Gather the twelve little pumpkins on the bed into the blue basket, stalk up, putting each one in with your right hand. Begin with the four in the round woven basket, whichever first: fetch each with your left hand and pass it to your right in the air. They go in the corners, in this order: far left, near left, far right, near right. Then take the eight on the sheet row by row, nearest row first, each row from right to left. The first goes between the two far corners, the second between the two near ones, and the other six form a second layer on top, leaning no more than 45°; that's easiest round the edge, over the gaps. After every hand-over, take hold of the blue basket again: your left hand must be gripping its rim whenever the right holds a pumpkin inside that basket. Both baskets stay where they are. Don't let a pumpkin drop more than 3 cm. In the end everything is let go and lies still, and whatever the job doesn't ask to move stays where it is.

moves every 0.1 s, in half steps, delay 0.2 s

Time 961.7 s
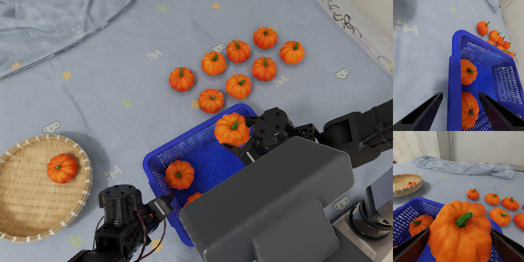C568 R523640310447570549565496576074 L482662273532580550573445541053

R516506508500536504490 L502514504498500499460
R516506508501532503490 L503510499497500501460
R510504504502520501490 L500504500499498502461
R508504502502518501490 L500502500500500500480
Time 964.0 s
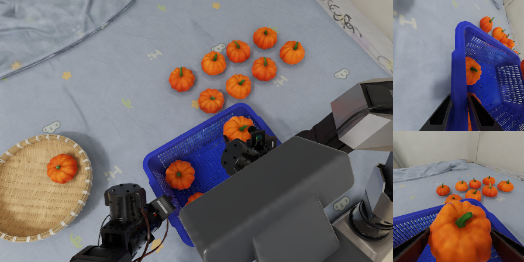C568 R529655314483566573598503520074 L483665273532581549572446542017

R504548500499506497490
R507542500
R504542500
R506546501
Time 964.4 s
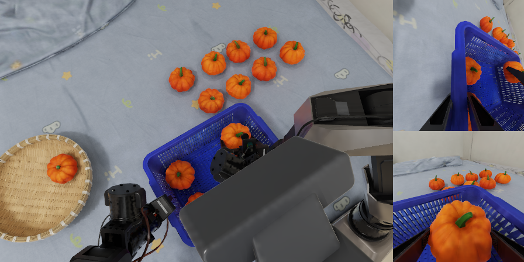C568 R528666314488566574599503513074 L483665273532581549573446542017

R507532500
R507524500
R503522499
R504524500
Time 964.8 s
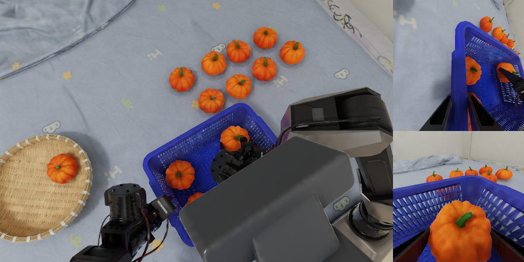C568 R528672314489566575599502513074 L483665273532581549573446542017

R504524500
R506520501
R504518500
R504520500
